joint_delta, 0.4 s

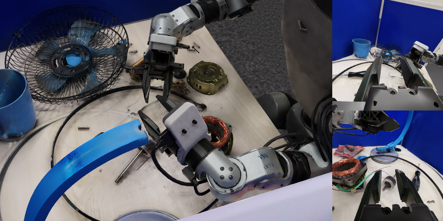R joints -25 -38 12 -1 26 0 55, 292 -62 121, 36 91 -21, 93 -35 10, 25. L joints -35 10 13 -14 -17 46 -63, 317 19 191, 40 -91 8, -90 -37 24, 35. Camera 418 430 668, -19 -63 -75, -96 29 0

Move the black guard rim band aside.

R462410534508444480611501 L500500500500500500500499
